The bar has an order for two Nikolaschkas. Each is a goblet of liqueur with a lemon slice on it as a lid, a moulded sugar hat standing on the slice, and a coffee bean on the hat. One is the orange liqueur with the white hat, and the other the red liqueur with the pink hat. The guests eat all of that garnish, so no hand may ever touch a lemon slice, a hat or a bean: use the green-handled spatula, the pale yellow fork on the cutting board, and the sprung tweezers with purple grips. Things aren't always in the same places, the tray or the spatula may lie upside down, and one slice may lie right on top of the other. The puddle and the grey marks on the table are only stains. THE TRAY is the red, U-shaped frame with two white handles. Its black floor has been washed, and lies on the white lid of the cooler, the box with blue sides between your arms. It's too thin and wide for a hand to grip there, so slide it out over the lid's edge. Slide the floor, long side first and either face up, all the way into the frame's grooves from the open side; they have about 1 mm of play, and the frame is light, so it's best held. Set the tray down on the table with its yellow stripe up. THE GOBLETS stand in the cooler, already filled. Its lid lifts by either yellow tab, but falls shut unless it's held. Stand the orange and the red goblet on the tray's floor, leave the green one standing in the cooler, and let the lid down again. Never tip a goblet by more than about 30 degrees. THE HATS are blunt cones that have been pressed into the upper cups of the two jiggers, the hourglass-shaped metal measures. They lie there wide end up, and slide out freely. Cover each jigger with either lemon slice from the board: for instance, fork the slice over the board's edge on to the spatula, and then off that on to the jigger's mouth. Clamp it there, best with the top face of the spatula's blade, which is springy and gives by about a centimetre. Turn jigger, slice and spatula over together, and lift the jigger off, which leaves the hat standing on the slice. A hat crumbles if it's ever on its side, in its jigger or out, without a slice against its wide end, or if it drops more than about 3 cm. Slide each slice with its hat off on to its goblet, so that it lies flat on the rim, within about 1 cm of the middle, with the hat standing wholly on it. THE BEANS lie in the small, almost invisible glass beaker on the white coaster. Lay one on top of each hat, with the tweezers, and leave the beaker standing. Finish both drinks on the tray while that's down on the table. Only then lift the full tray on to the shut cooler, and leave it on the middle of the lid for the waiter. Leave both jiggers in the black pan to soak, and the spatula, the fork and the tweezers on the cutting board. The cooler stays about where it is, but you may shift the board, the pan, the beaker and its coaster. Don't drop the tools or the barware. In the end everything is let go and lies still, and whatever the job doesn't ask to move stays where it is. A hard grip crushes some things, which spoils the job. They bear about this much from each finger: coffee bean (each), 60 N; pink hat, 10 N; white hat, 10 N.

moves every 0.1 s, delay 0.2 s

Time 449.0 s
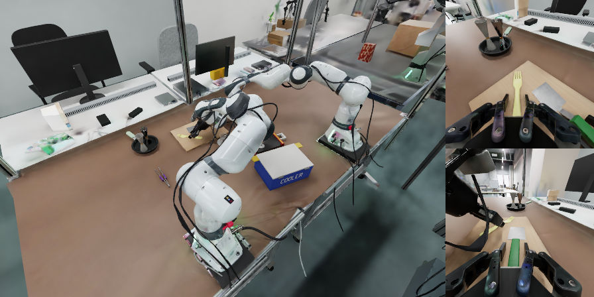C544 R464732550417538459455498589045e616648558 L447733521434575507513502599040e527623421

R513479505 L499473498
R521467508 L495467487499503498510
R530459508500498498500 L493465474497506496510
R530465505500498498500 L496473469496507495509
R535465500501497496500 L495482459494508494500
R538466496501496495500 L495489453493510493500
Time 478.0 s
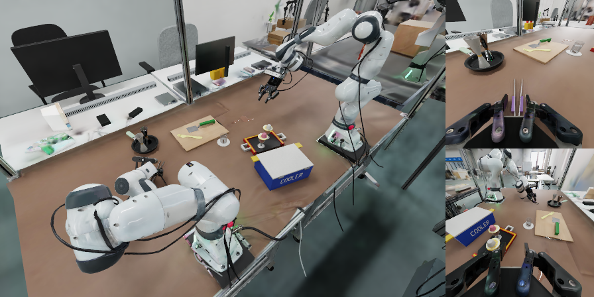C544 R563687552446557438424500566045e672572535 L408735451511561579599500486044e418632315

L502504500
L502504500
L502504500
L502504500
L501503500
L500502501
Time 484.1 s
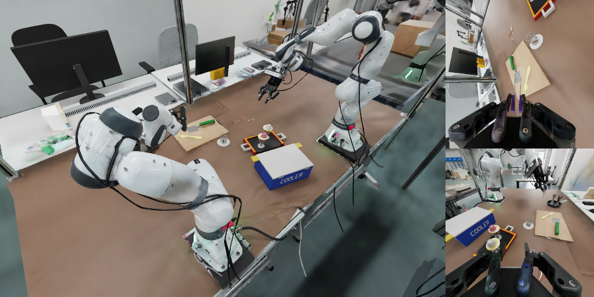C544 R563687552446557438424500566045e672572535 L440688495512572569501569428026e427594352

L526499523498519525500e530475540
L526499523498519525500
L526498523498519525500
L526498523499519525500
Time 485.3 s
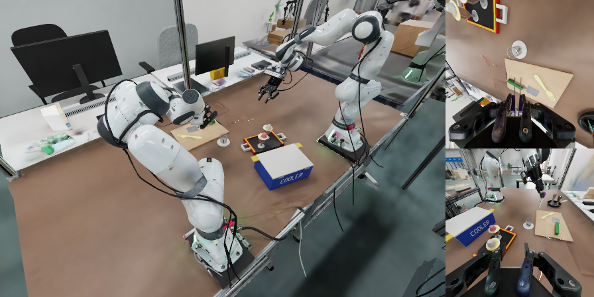C544 R563687552446557438424500566045e672572535 L474691512507579561425544450026e438588378

L532503504499521522500
L532503502499521522500
L532504501499521522500
L533504501499521522500
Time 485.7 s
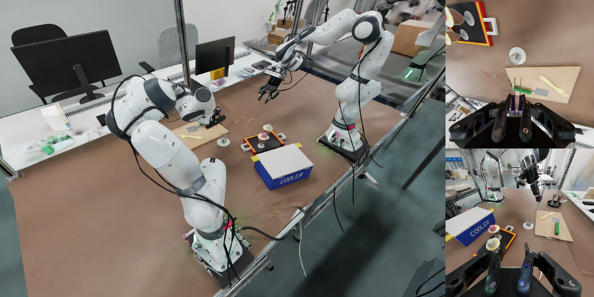C544 R563687552446557438424500566045e672572535 L486693513505581558410529468026e441588384

L521501501500515517500
L519500501500514516500
L515500501500513515500
L514501501500513515500
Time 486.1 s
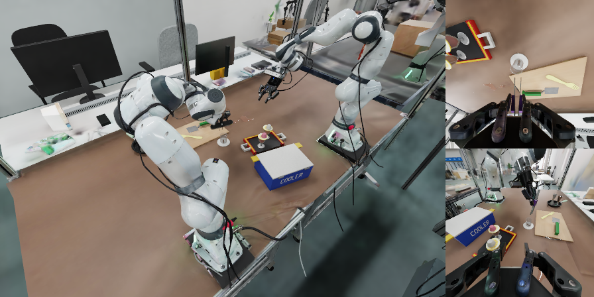C544 R563687552446557438424500566045e672572535 L497696513504582556403516484026e445588389

L510500501500510512500
L505502502501507510500
L500504502501505508500e516493505
L498506502501503507500
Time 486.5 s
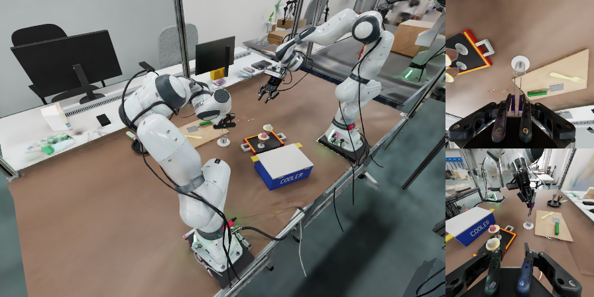C544 R563687552446557438424500566045e672572535 L502697513503583556400507494026e447588392

L498506502501503506500
L499505502501502505500
L500504502501502504500
L501504502501501504500
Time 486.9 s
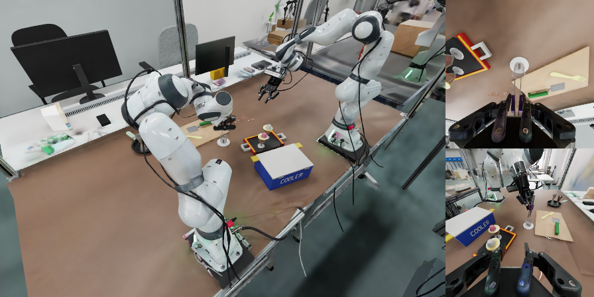C544 R563687552446557438424500566045e672572535 L502701513501583555400503497026e448589393

L501503502501501503500
L502501503
L501499503
L501497503
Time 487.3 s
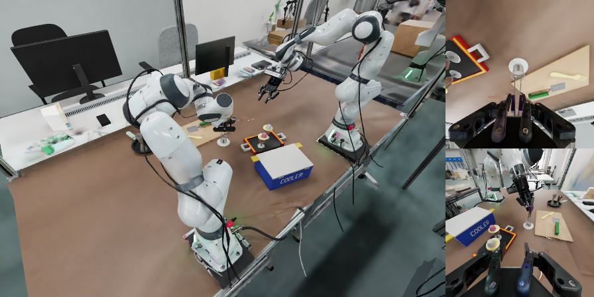C544 R563687552446557438424500566045e672572535 L502703513500583555400501499026e448589395

L500497502
L500497502
L501498502
L501498502
L501498502
L501498502
L501498502
L500498502
L500498501
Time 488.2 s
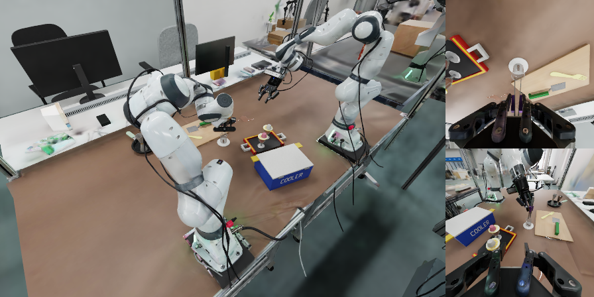C544 R563687552446557438424500566045e672572535 L503703513500583556400501499026e449589395

L499498500
L498498500
L498498500
L498498500
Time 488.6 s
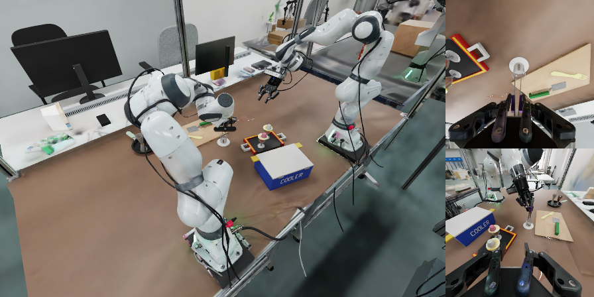C544 R563687552446557438424500566045e672572535 L503702514500583556400501499026e449589395

L499505498
L499512496
L500518495500500500500
L502521494
L503524494
L504525495
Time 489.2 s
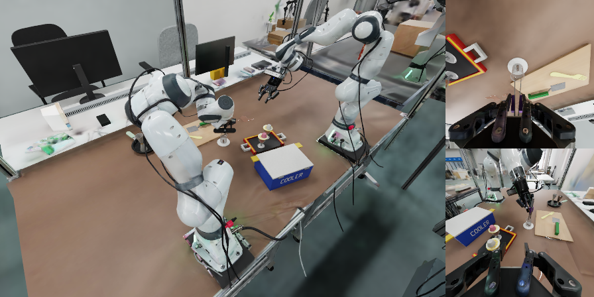C544 R563687552446557438424500566045e672572535 L502706513498582557400499499026e449590397

L504527496498501498500
L505526497498501497500
L505520499499501497500
L505517500
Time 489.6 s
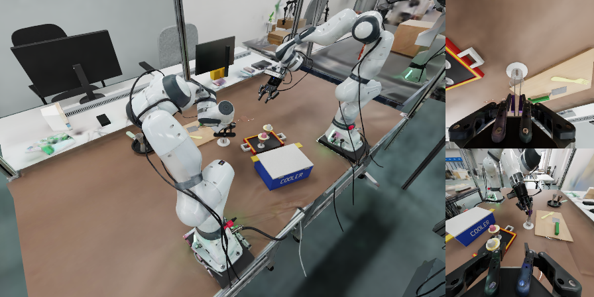C544 R563687552446557438424500566045e672572535 L502712511498583556400498499026e448593399

L504514500
L504512500
L504512500
L505512500
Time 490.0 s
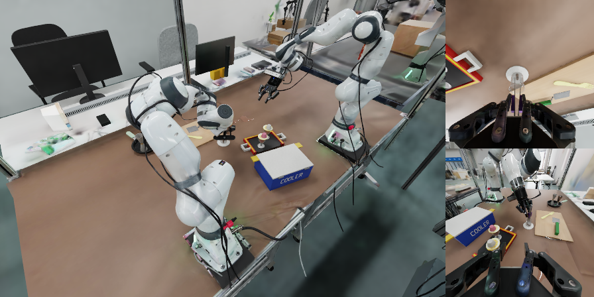C544 R563687552446557438424500566045e672572535 L502716511499583556400499499026e446596401

L505512500
L505512499
L505510499
L504507499
